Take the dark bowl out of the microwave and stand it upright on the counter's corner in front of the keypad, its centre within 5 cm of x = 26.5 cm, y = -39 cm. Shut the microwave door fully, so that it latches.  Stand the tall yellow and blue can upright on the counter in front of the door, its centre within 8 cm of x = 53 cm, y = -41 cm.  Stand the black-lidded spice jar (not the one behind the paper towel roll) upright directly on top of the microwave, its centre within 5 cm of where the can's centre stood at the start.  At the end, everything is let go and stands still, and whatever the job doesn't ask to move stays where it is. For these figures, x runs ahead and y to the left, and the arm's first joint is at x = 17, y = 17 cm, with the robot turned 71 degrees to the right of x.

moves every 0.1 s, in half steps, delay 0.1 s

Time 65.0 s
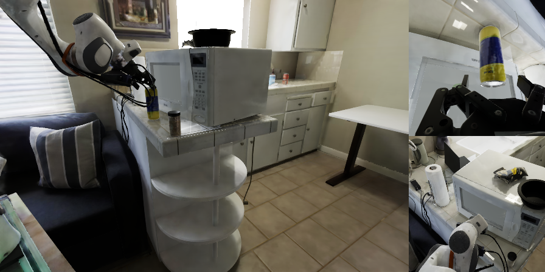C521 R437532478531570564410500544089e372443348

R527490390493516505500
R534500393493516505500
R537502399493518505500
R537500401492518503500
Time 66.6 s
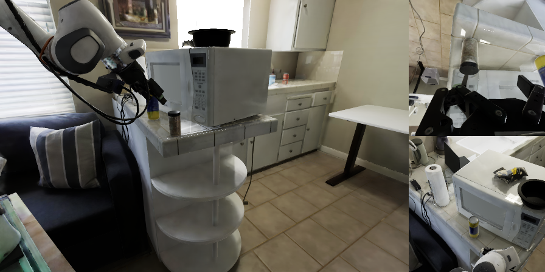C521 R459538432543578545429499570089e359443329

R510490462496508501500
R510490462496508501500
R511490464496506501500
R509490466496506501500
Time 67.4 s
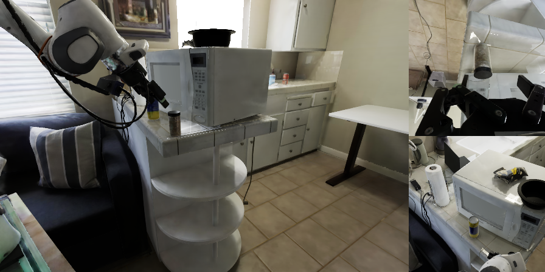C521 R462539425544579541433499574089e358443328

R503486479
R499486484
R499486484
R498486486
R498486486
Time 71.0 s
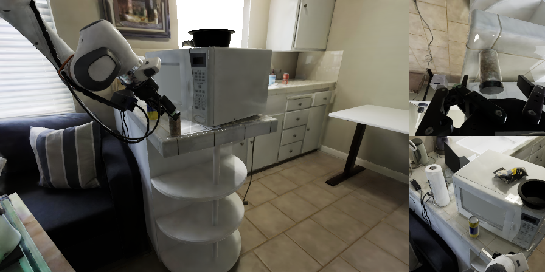C521 R470551428544581539434499576089e370442341

R516512512
R514512512
R514512512
R514514512
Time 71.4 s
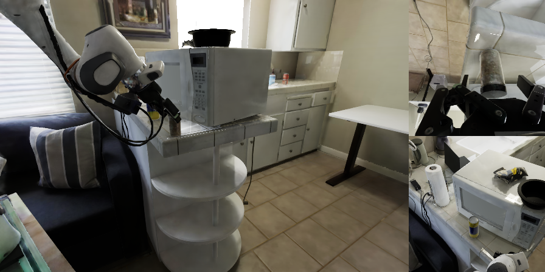C521 R472553429544581539434499575089e373442344

R512512512
R509508509
R507502507
R505498505
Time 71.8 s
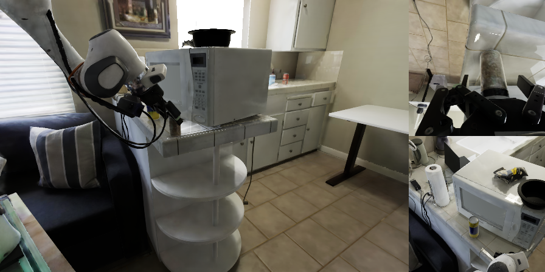C521 R473556430544581539434499575089e376443346

R503496504
R503496504
R502496502
hold
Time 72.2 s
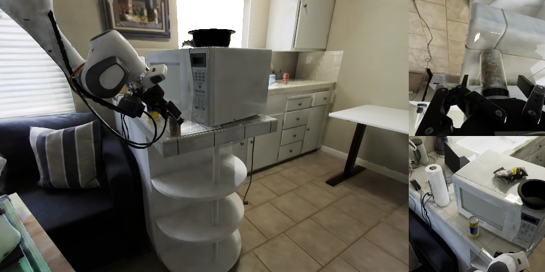C521 R473556431545580540434499575089e376443346

hold
hold
hold
hold
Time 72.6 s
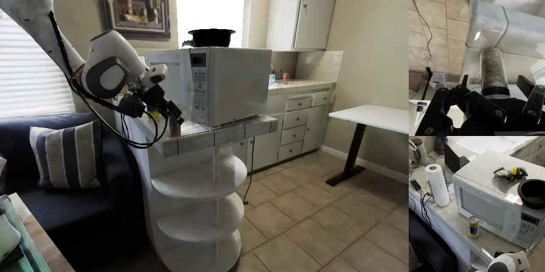C521 R474555431545580540434500575089e376443347

R498500498500498500460
R498500498500498500460
R498500498498498500460
R498500498498498500460
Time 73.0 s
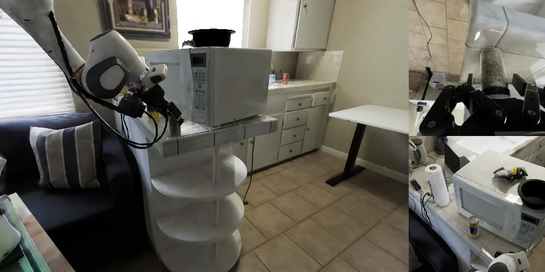C521 R474555431545580540434499575070e377443346

R498500498498498500460
R498500498498498500460
R498500498498498500460
R498500498498500500460
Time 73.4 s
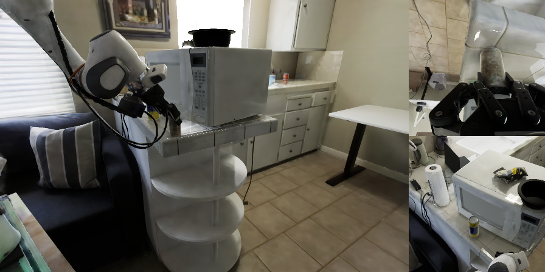C521 R474555431545580540434500575044e377443346

R498500498500500500460
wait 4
R498470500
R496440503500502500490
R487402520
R482370537500500500490
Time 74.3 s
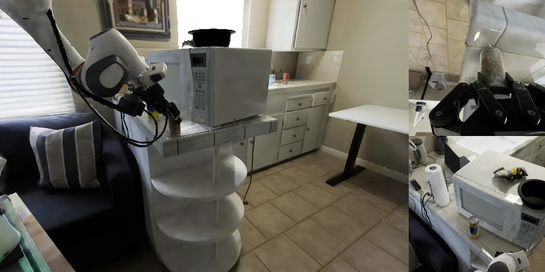C521 R473553431545580540433500574044e375443345

R472352555502496500490
R466346564502494502490
R464350568502492502490
R464354568502490502490
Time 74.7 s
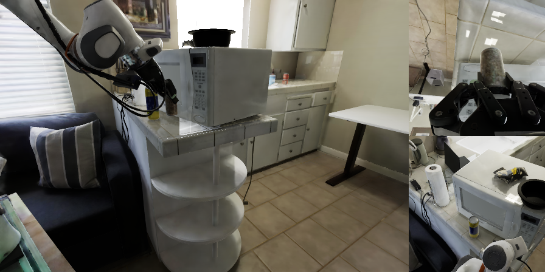C521 R470534438544580541431501572044e366442338

R468358568502488502490
R470360567500486502490
R470360569500486502490
R471360571500486502490
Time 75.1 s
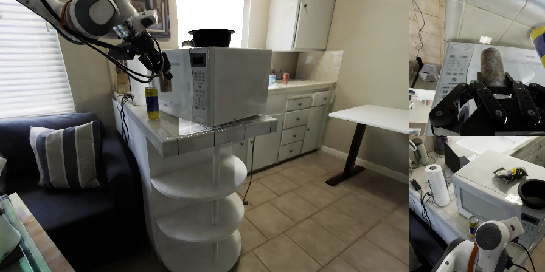C521 R464514447542580544427501568044e362442333

R471360573500486502490
R471360573500486502490
R471360575500486502490
R474362577501486504490
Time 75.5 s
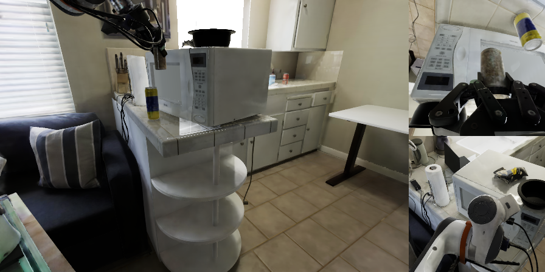C521 R459494457539579547422501563044e361442333

R476364581501486504490
R479366584501486504490
R491404568498490502490
R502444550498494502490
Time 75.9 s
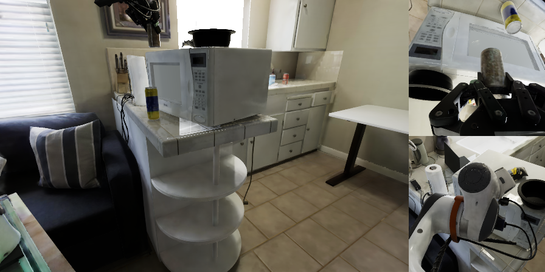C521 R453475465535579550418501557044e363442335

R510476535
R512490524
R509492519
R506490515
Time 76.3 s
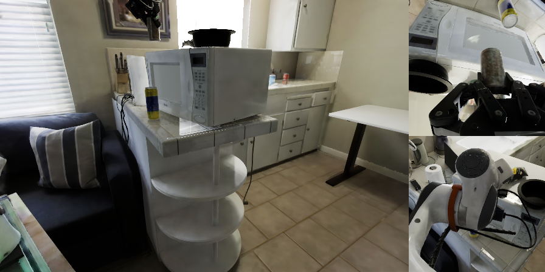C521 R453471468534580550417501556044e365442338

R506490513
R504492510
R501496506
hold
